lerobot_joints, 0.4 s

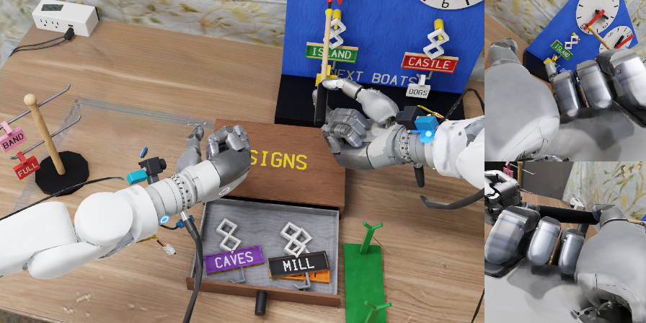R joints -5 -44 -56 -79 150 -38 -31, 664 -16 258, 47 83 31, 13 -41 90, 11, tips -38 -150 230, -39 -171 232, -15 -140 134, 6 -140 130, 26 -146 123. L joints 18 64 72 -111 139 5 -8, 622 145 169, 97 25 0, 25 -97 0, 49, tips -46 141 226, -46 203 228, -16 156 126, 5 157 121, 24 162 112. Camera 36 -18 883, 59 12 -80, 20 -98 0
{"right_j1.pos": -4.6, "right_j2.pos": -44.0, "right_j3.pos": -56.0, "right_j4.pos": -78.6, "right_j5.pos": 149.7, "right_j6.pos": -37.6, "right_j7.pos": -31.0, "right_grip.pos": 12, "right_thumb_x.pos": -38.4, "right_thumb_y.pos": -149.8, "right_thumb_z.pos": 230.0, "right_index_x.pos": -39.0, "right_index_y.pos": -171.5, "right_index_z.pos": 231.9, "right_middle_x.pos": -14.9, "right_middle_y.pos": -139.9, "right_middle_z.pos": 133.9, "right_ring_x.pos": 6.0, "right_ring_y.pos": -140.3, "right_ring_z.pos": 130.1, "right_little_x.pos": 25.6, "right_little_y.pos": -145.5, "right_little_z.pos": 122.6, "left_j1.pos": 18.1, "left_j2.pos": 63.9, "left_j3.pos": 71.9, "left_j4.pos": -111.0, "left_j5.pos": 138.6, "left_j6.pos": 4.8, "left_j7.pos": -8.3, "left_grip.pos": 53, "left_thumb_x.pos": -46.2, "left_thumb_y.pos": 141.4, "left_thumb_z.pos": 226.3, "left_index_x.pos": -46.0, "left_index_y.pos": 202.7, "left_index_z.pos": 227.5, "left_middle_x.pos": -16.0, "left_middle_y.pos": 156.0, "left_middle_z.pos": 126.1, "left_ring_x.pos": 4.8, "left_ring_y.pos": 156.7, "left_ring_z.pos": 121.2, "left_little_x.pos": 23.9, "left_little_y.pos": 162.1, "left_little_z.pos": 112.1}

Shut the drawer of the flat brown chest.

{"right_j1.pos": -1.4, "right_j2.pos": -41.1, "right_j3.pos": -57.2, "right_j4.pos": -70.1, "right_j5.pos": 148.5, "right_j6.pos": -42.2, "right_j7.pos": -28.9, "right_grip.pos": 0, "right_thumb_x.pos": -38.7, "right_thumb_y.pos": -149.3, "right_thumb_z.pos": 230.2, "right_index_x.pos": -39.0, "right_index_y.pos": -171.4, "right_index_z.pos": 231.9, "right_middle_x.pos": -14.9, "right_middle_y.pos": -140.0, "right_middle_z.pos": 133.9, "right_ring_x.pos": 6.0, "right_ring_y.pos": -140.2, "right_ring_z.pos": 130.2, "right_little_x.pos": 25.6, "right_little_y.pos": -145.5, "right_little_z.pos": 122.6, "left_j1.pos": 18.1, "left_j2.pos": 63.9, "left_j3.pos": 71.9, "left_j4.pos": -111.0, "left_j5.pos": 138.6, "left_j6.pos": 4.8, "left_j7.pos": -8.3, "left_grip.pos": 55, "left_thumb_x.pos": -46.1, "left_thumb_y.pos": 141.7, "left_thumb_z.pos": 226.3, "left_index_x.pos": -45.8, "left_index_y.pos": 202.3, "left_index_z.pos": 227.5, "left_middle_x.pos": -16.0, "left_middle_y.pos": 156.0, "left_middle_z.pos": 126.1, "left_ring_x.pos": 4.9, "left_ring_y.pos": 156.7, "left_ring_z.pos": 121.3, "left_little_x.pos": 23.9, "left_little_y.pos": 162.1, "left_little_z.pos": 112.1}
